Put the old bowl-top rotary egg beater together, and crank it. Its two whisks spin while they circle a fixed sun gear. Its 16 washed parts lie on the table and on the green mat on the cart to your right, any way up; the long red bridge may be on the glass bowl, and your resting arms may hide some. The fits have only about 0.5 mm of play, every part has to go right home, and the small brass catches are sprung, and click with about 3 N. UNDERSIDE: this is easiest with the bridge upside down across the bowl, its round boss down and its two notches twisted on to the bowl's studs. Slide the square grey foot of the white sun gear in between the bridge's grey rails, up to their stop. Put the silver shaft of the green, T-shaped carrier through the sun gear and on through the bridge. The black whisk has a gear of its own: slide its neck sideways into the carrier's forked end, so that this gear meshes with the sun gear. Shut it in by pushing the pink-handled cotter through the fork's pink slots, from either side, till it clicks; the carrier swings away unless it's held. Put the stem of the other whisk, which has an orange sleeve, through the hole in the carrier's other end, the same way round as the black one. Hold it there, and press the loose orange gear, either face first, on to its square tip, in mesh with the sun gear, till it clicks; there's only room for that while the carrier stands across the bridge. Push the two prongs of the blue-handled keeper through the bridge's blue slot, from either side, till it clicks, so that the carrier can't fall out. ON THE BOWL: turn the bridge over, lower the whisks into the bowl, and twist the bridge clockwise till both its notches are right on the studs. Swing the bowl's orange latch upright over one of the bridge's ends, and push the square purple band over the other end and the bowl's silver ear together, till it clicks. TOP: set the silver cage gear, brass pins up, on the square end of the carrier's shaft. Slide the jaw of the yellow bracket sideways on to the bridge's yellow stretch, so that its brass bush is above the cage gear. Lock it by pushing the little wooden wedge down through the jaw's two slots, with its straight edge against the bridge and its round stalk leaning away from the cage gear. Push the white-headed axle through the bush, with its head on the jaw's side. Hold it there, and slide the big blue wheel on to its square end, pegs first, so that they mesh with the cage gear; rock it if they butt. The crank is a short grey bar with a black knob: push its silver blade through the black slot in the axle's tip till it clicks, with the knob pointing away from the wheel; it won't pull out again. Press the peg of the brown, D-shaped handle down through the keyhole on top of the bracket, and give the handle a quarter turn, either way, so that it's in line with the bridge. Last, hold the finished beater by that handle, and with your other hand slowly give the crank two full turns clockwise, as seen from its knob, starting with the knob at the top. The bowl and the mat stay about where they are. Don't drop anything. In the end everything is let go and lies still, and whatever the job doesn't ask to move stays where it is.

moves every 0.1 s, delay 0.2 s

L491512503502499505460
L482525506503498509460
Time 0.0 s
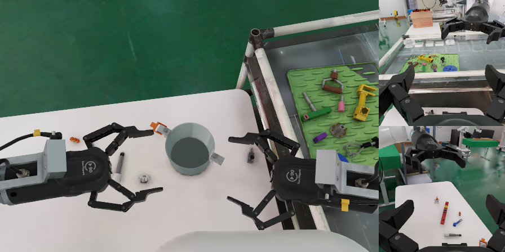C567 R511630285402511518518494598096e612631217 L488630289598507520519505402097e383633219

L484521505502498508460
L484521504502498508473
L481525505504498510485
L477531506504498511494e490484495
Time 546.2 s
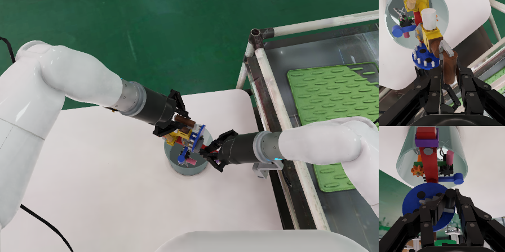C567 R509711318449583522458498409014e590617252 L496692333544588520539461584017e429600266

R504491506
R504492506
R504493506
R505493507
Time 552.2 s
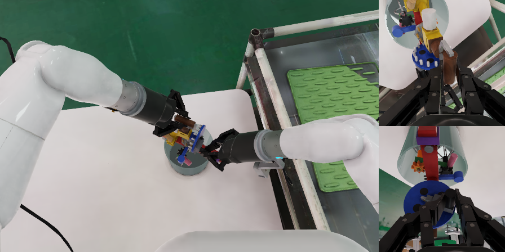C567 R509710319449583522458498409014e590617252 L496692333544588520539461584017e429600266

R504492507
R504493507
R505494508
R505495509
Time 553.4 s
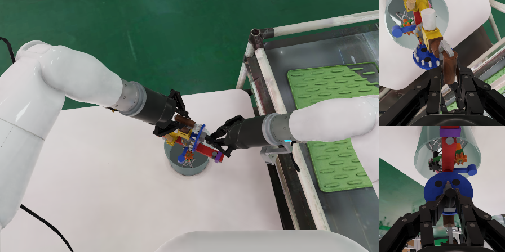C567 R513705326449583522458498409014e585613256 L496692334544588520539461584017e429600266

R503502505
R502501502
hold
hold
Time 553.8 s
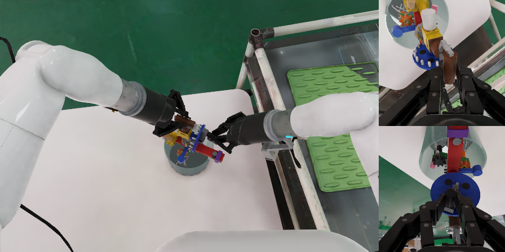C567 R514706329449583522458498409014e583613257 L496692334544588520539461584017e429600266

hold
R501500499500500500527 L500500500500500500523
R501500499500500500527 L500500500500500500523
R501500500500500500523 L500500500500500500520
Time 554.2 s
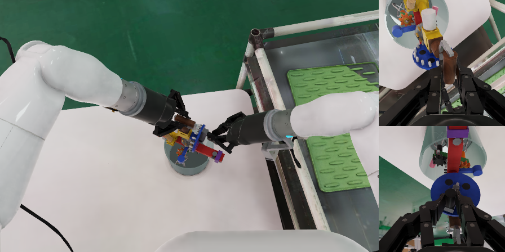C567 R514706329449583522458498409015e583613257 L496692334544588520539461584018e429600266

R502501501500500500507 L499501500500500500506
hold
hold
hold
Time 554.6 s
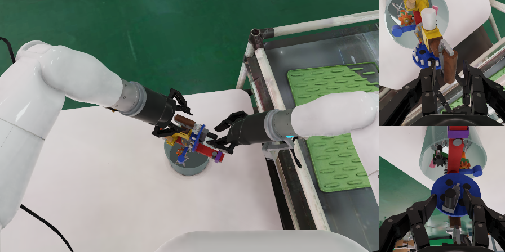C567 R515706329449583522458498409039e583613257 L496691333544588520539461584039e429600266

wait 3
R504492497 L496492498
R510485495 L492484496
R515480497 L489478496
R516480498 L489476498
R514479497 L489477497
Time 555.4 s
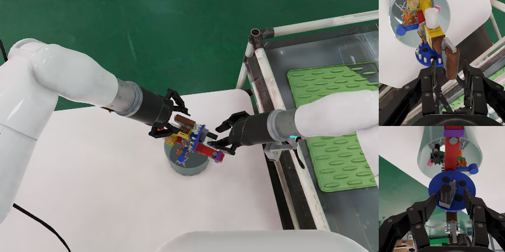C567 R517702327449583521458498409039e586611256 L494687332544588520539461584039e426598265

R514479496 L490477497
R509487499 L494485498
R505495501 L498493500
R502499501
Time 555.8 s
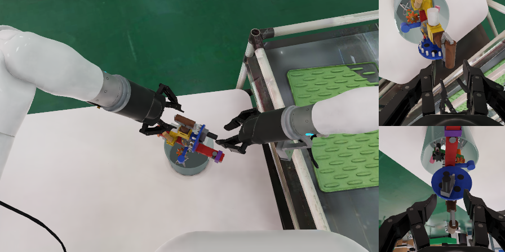C567 R521695325449583522458498409039e590608255 L490680331544588520539461584039e423594265

hold
hold
L500498500
hold
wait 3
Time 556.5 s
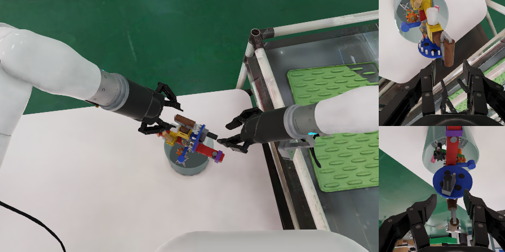C567 R521695325449583522458498409039e590607255 L490680331544588520539461584039e423594264

hold
hold
hold
hold
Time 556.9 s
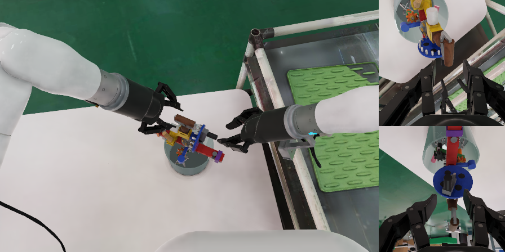C567 R521695325449583522458498409039e590607254 L490680331544588520539461584039e423593264

hold
hold
hold
hold
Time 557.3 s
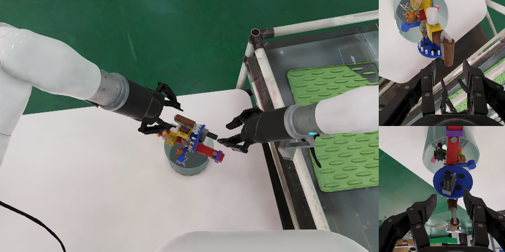C567 R521695325449583522458498409039e590607254 L490680331544588520539461584039e423593264

hold
hold
hold
hold
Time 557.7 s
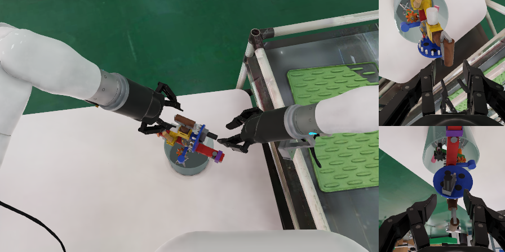C567 R521695325449583522458498409039e590607254 L490680331544588520539461584039e423593264

done
